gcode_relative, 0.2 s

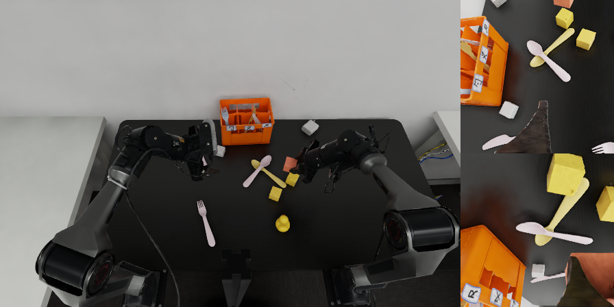R 324 -165 139, 22 47 -86, -94 33 -6, 30. L 286 92 258, 25 -59 -77, -96 -9 -25, 69. Camera -97 46 880, 54 0 -84, -1 -100 0

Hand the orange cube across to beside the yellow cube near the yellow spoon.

T1 G91 G1 X-0.2 Y-25.0 Z-9.0 A0.3 B1.3 C-4.7 S0.0
T2 G91 G1 X0.0 Y0.0 Z0.0 A0.0 B0.0 C0.0 S69.9
